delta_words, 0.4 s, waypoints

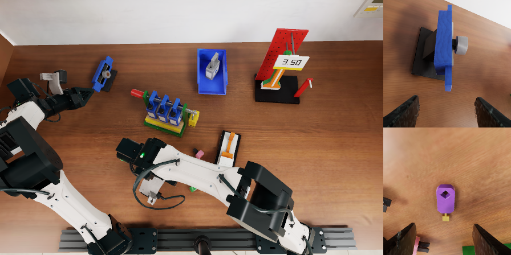R -77 733 153, 9 99 15, -87 1 49, 55. L -387 716 427, 48 52 71, 85 -49 -20, 54. Camera 790, -1 93 37, 100 1 0

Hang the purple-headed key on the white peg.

R right 2 down 44 away 5 tipaway 0 close 1 L right 2 near 1 tipaway 0 close 1
